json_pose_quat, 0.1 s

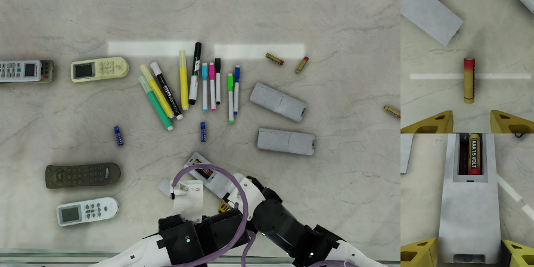R 186 -59 15, 47 58 -67, 77 -64 0, 44. L 118 31 49, 12 0 -99, 1 -100 0, 26. Camera 151 -1 847, 20 1 -98, 0 -100 -1
{"right": {"position": [0.186, -0.059, 0.015], "rotation": [0.176, -0.826, -0.388, -0.368], "gripper": 0.044}, "left": {"position": [0.118, 0.031, 0.049], "rotation": [0.001, -0.998, -0.007, -0.060], "gripper": 0.026}}

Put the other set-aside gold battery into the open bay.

{"right": {"position": [0.186, -0.059, 0.014], "gripper": 0.034}, "left": {"position": [0.118, 0.032, 0.047], "rotation": [0.004, -0.998, -0.008, -0.059]}}
